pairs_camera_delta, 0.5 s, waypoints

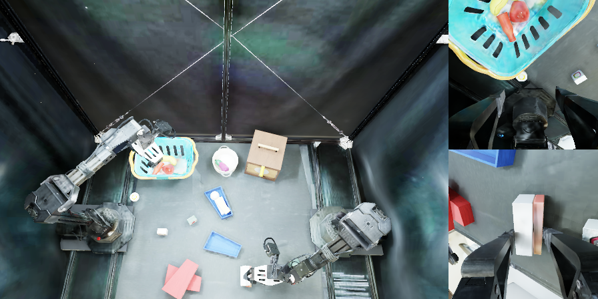R 96 491 1115, -64 29 72, 77 31 56, 32. L -287 41 1083, -3 46 89, 74 61 -29, 62. Camera 1252, 2 -43 -90

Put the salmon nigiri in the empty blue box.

R: position x=-4 y=-19 z=-29 rotation rx=+0.4 ry=+0.8 rz=-0.2 grip=-11 | L: position x=+0 y=+0 z=+0 grip=+1
